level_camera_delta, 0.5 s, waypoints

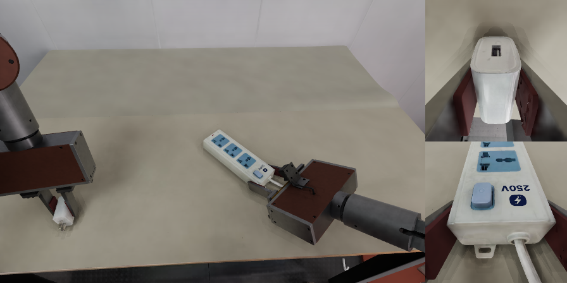R 116 427 270, -59 50 63, 73 0 68, 57. L -281 424 194, 5 96 -26, 98 0 19, 23. Camera 447, 1 75 66, 100 -1 0

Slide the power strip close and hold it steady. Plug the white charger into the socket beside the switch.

R496499496500497500459 L518457498508512501477
